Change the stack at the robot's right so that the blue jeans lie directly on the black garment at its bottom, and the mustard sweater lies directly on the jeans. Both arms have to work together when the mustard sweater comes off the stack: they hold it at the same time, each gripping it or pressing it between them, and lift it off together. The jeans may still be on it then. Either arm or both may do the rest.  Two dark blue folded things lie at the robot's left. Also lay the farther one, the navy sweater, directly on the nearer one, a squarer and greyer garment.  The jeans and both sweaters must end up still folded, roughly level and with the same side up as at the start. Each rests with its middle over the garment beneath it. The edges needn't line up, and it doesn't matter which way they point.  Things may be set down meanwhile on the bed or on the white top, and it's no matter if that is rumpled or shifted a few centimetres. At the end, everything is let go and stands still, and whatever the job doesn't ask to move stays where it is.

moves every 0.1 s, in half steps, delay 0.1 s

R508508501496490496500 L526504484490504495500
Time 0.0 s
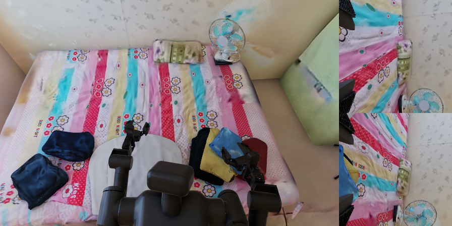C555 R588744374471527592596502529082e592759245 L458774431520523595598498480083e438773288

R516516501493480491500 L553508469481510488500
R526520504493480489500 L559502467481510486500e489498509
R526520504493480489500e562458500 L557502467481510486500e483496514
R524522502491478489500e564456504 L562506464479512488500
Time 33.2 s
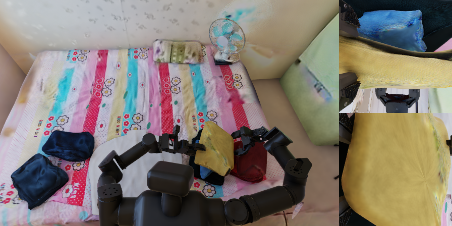C555 R600787387437577503504499600083e633703308 L557778374589545496545411498059e431749334

R492526495 L506516501
R492522495 L506512501
R492516495 L506506499
R492514495 L504504498
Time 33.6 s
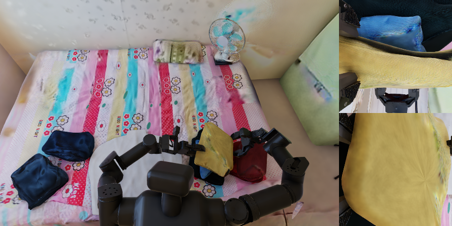C555 R600792387437577503504499600083e633704309 L558782374589545496545411498059e432750333

R492514495 L504504498
R492514495 L506506499
R492516495 L506506499
R491514493 L504506498
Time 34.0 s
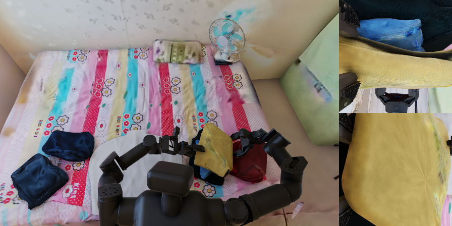C555 R600793387436577503504499600083e632705310 L558784374589545497545411498059e432750333

R491512493 L504502498
R493508493 L504500498
R493508493 L504500498
R493506491 L504500498
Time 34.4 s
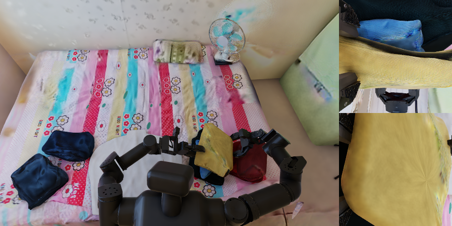C555 R600794387436577503504499600083e632705311 L558784374589545496544410498059e432750333

R493506491 L504500498
R493506491
R493506491
R493506491
R493506491
R493506493
R493506493
R493506491
R493506491
R505504492 L504498498
R515502491 L504496498
R523500492 L502494500500500500524
R528498497 L500494502500500500524
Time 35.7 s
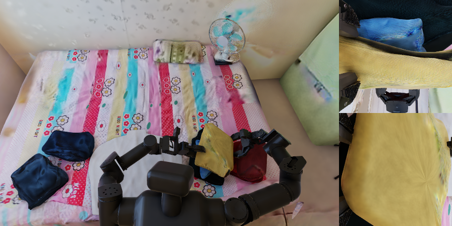C555 R601794386436576502502499600083e632706311 L558784374589544496544410498059e432750333

R536472499 L470492503500500500521
R540450500 L442490503500500500511
R542426504 L425496511
R536418503 L427496509
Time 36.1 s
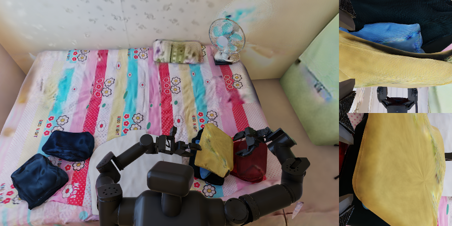C555 R607786385436576501502500600083e633704309 L551783374590544496544410498082e427749332

R536414503 L422498541500482504500
R534414501 L417502571499466506500
R536414503 L416506583499460508500
R534414503 L418506585499460508500
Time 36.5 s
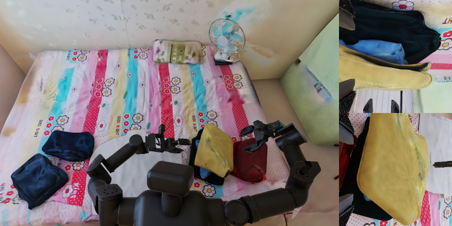C555 R613769385436576501501500600083e635699305 L536782385588547510547412505083e416748327

R526450504 L414502580497458508500
R516486503 L407504576497454510500
R508504499 L401502565495452510500e469514447
R508504499 L396502557495450510500e475518445
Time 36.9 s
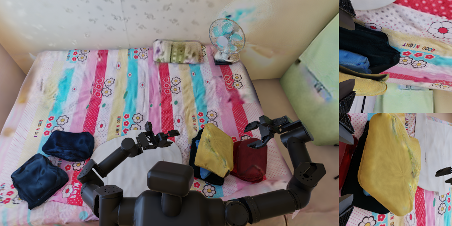C555 R615759386436576502502499600083e635697303 L518783402577553536548415522083e408748319

R508504499 L393500548495448508500
R508506499 L390500542495446508500
R506504499 L389500532493446505500
R504502498 L389498524494446503500
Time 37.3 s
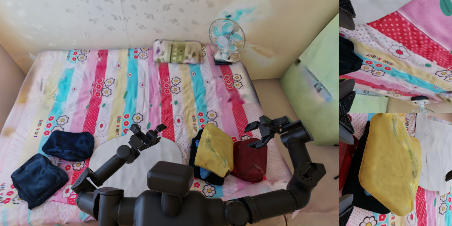C555 R616760386436577502502500600083e635697303 L496783413555558560539419543083e404751309

L386498513496448502500
L387498507498448502500
L383502501498446502500e518530457
L388502494498446500500e528536462
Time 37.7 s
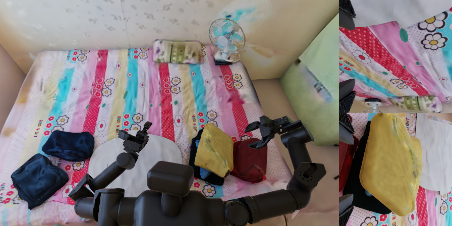C555 R616760385436577502503500600083e635697303 L472782416526560575521420557083e403754301

L385506485496446500500
L385506481498448500500
L386506477498448500500
L386510473498450500500
